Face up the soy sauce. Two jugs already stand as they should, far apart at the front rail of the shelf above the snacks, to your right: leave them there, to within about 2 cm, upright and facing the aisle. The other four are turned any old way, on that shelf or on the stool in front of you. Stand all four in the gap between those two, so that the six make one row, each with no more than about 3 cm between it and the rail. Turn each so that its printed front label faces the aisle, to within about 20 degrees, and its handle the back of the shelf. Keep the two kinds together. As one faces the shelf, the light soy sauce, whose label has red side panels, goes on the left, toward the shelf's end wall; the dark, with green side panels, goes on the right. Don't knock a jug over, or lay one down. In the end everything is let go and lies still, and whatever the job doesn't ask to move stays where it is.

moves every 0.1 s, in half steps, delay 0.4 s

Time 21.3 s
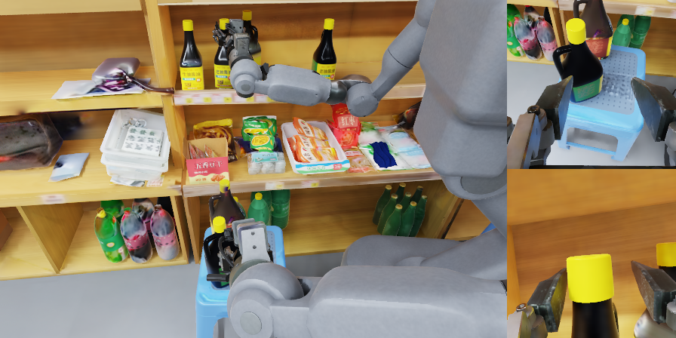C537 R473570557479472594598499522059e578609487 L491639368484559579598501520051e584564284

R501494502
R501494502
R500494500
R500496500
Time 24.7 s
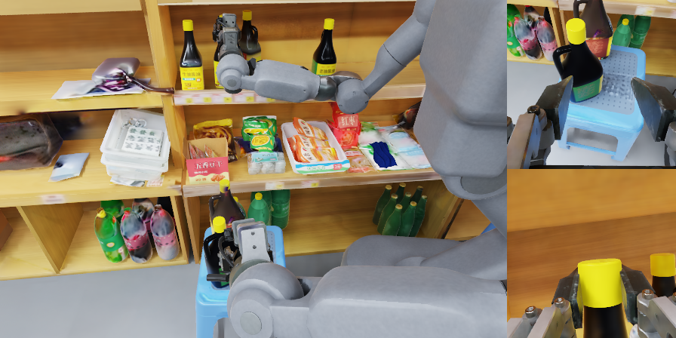C537 R473566557485472595599499516031e572606484 L491639368484559579598501520051e584564284

R516500502500496500490
R532502504500494500490
R560508504499492498490
R575512500499490498490
R588510499500492500490
R587510501499492498490
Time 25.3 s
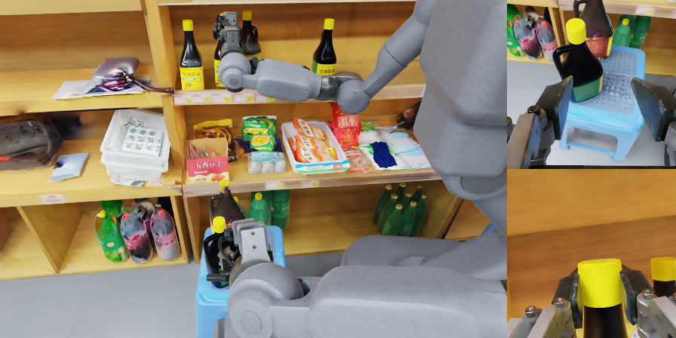C537 R476564557482472594598500519031e578609486 L491639368484559579598501520051e584564284

R584510505
R585508508500496500490
R586508515
R590510519e591514500
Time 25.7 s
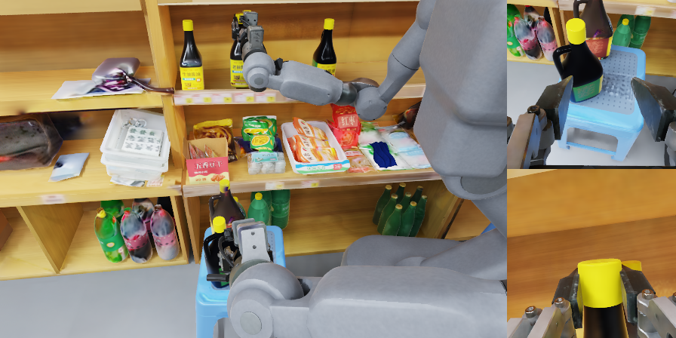C537 R490565557476472593597499525031e592614489 L491639368484559579598501520051e584564284

R603508525e602512497
R615510529497500499490
R614510520499496498490
R607506508499494498490
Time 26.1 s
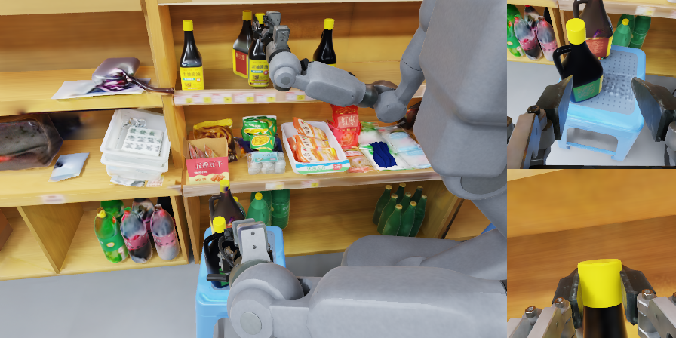C537 R506565558474471592596499527031e610618492 L491639368484559579598501520051e584564284

R586510499499494498490
R569510494500494500490
R543520495
R528526499
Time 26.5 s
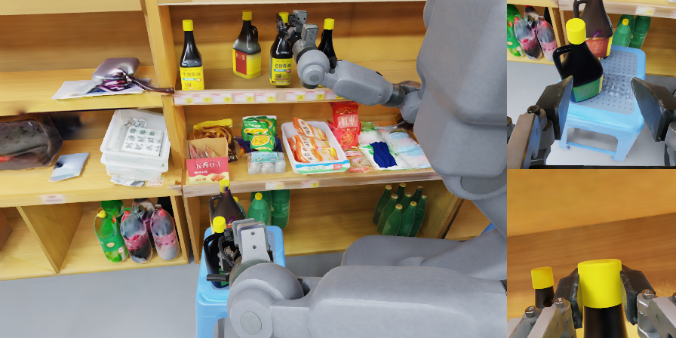C537 R527565562471472592595499530031e631618492 L491639368484559579598501520051e584564284

R514528503
R510526504
R506520504499500498523
R506514504498500496523
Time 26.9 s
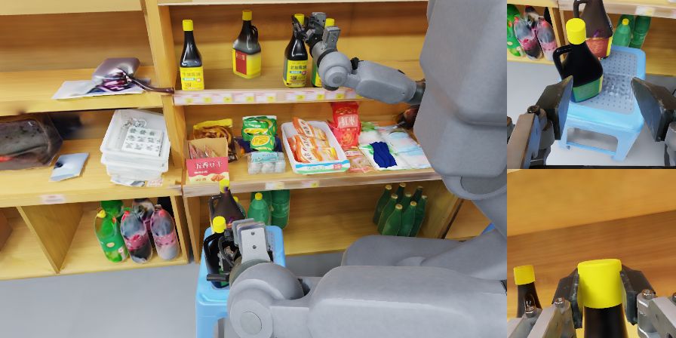C537 R536568560468472591594500533031e645615492 L491639368484559579598501520051e584564284

R504512505498502496519
R502524506496502495507
R500526506496500495500
R500526506496500495500
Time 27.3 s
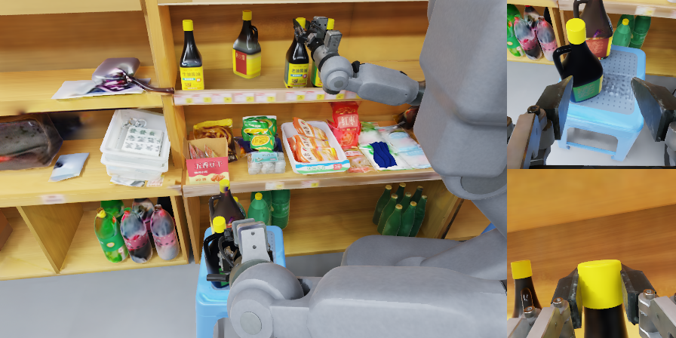C537 R537567560469470590594501533045e647615492 L491639368484559579598501520051e584564284

R502520504
R501512502
R501508502
R500504500
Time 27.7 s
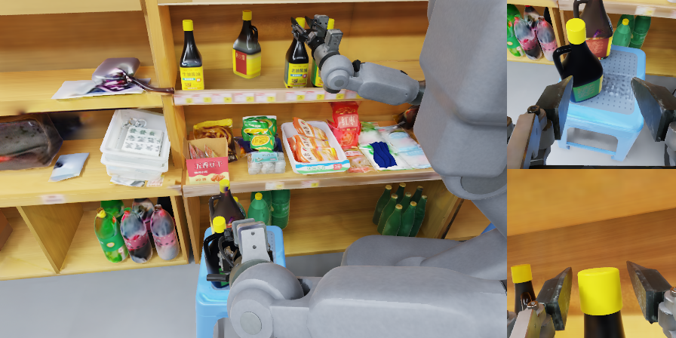C537 R537569560468471590594500533051e647615492 L491639368484559579598501520051e584564284

hold
hold
R506502483
R512502465
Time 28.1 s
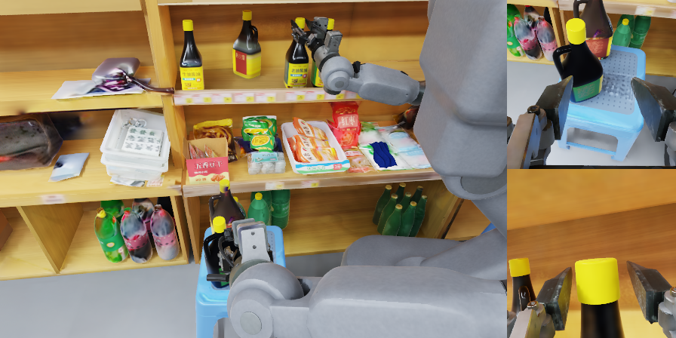C537 R537570560468472591594499533051e648614491 L491639368484559579598501520051e584564284

R511500442500502500500
R508500430
R490502433498502501500
R478498442501506502500
R460498456501508502500
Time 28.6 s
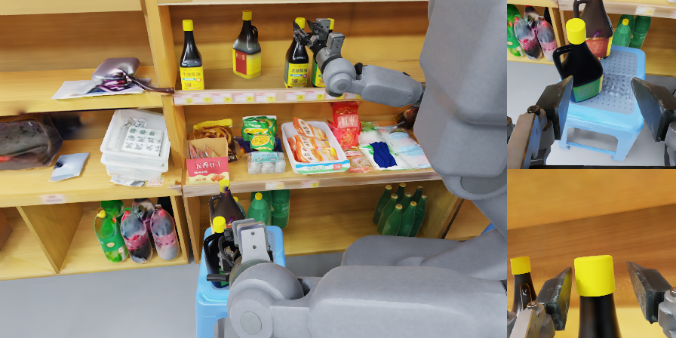C537 R540570555470471591595498531051e648615489 L491639368484559579598501520051e584564284

R448500467501506502500
R435496490501508502500
R425496507501510502500e395516480
R410494533502514504505
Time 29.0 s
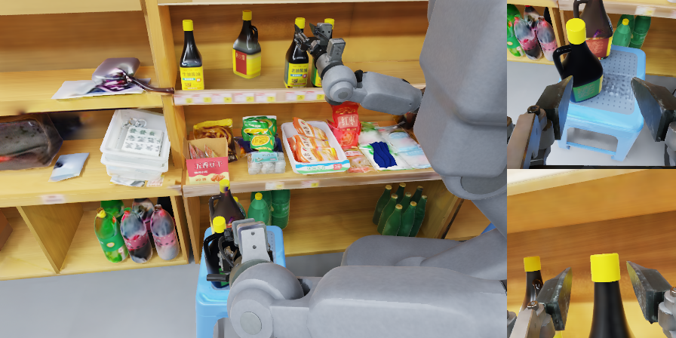C537 R537570544474471592596498527051e641618483 L491639368484559579598501520051e584564284

R401496553503516501505
R398492574503518501506
R398492585501520502500
R410492586501524502500
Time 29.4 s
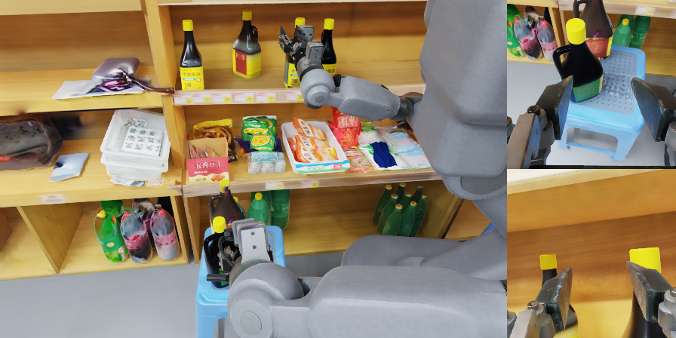C537 R522571544481470593598499520052e621620480 L491639368484559579598501520051e584564284

R420492580501526502500
R443492562500522500500
R462492546498518501500
R481492523498510501500e454478493
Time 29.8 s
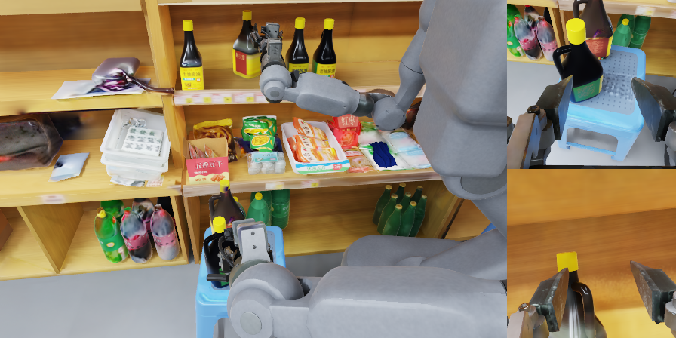C537 R503571560494469595600499506058e595617482 L491639368484559579598501520051e584564284

R492492507e481492490
hold
hold
hold
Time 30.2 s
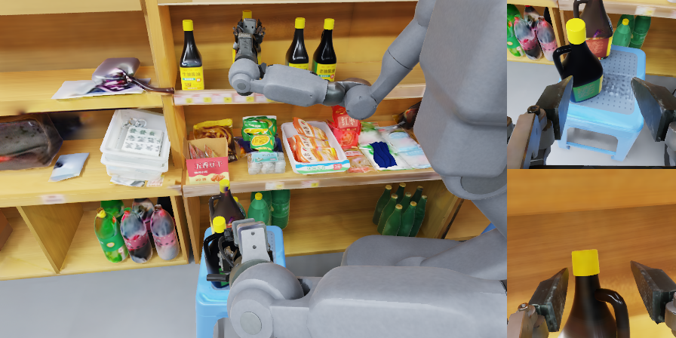C537 R495570569506470595600499494058e578610483 L491639368484559579598501520051e584564284

hold
R489496522500510500500
R481496542498520501500
R486494566498524501500
R497492577498522501500
R506496569498512501500
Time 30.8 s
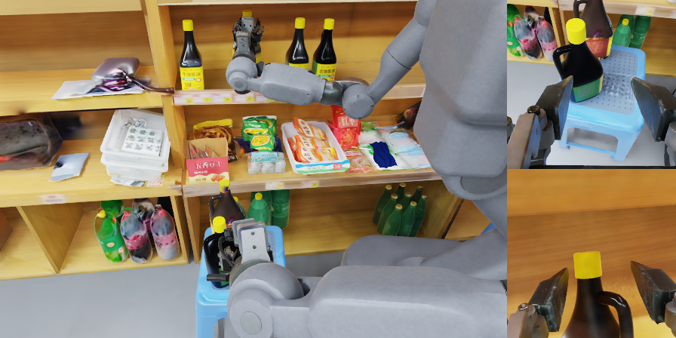C537 R494571570508470595600499491058e573607483 L491639368484559579598501520051e584564284

R511498554
R508500529500502500460
R505500511500502500460e497498497
R500500500500500500460e496500491
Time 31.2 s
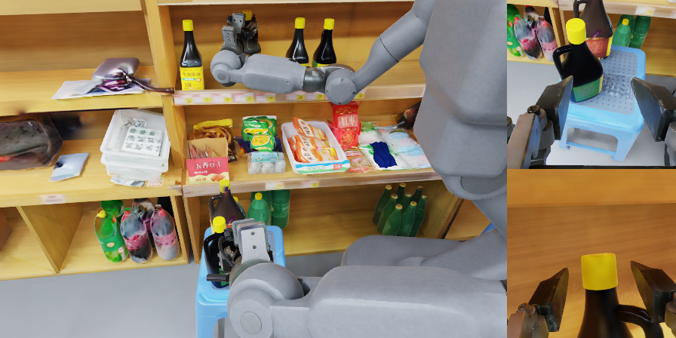C537 R493569583521472594598499478058e563598487 L491639368484559579598501520051e584564284

R500500500498500501470
R500500500500500500470
R498500501500500500470
R500488500
